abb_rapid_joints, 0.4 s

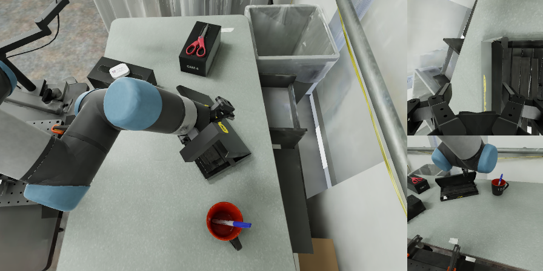R joints -202 -68 117 -165 -63 48, 653 -3 160, 54 27 -80, -72 -34 -61, 70. Camera 597 -280 659, 3 45 -89, 100 -7 -1
MoveAbsJ [-202.4,-68.0,116.8,-165.4,-62.7,48.5], vmax, fine, tool0;
g_MoveTo 70.3;

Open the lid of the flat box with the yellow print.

MoveAbsJ [-200.2,-67.8,111.7,-162.2,-63.6,50.7], vmax, fine, tool0;
